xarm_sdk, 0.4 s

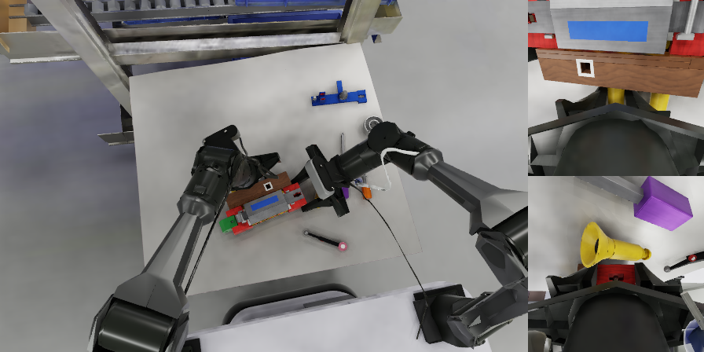R 305 -35 22, -15 70 -70, -98 -20 2, 50. L 365 67 26, 15 -24 -96, -19 95 -27, 18. Camera 161 84 750, 27 -6 -96, -19 -98 1
right.set_servo_cartesian([305.4, -34.8, 21.9, 178.8, 45.4, -79.4])
right.set_gripper_position(500)
left.set_servo_cartesian([365.0, 67.1, 25.6, -164.5, 5.3, -167.2])
left.set_gripper_position(177)

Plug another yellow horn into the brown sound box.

right.set_servo_cartesian([306.3, -34.7, 22.0, 179.4, 45.3, -79.3])
right.set_gripper_position(630)
left.set_servo_cartesian([365.7, 67.7, 25.8, -164.0, 5.2, -167.2])
left.set_gripper_position(307)
